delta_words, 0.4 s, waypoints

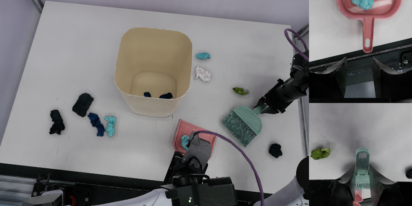R 408 704 187, 4 100 5, 66 1 -75, 23. L 90 643 -45, 15 92 36, 94 -1 -35, 49. Camera 746, 1 96 28, 100 -2 0

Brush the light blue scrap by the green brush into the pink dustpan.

R right 6 down 31 near 13 tipnear 4 cw 3 tipleft 4 close 23 L left 57 up 52 away 21 tipnear 1 ccw 2 tipright 1 open 42
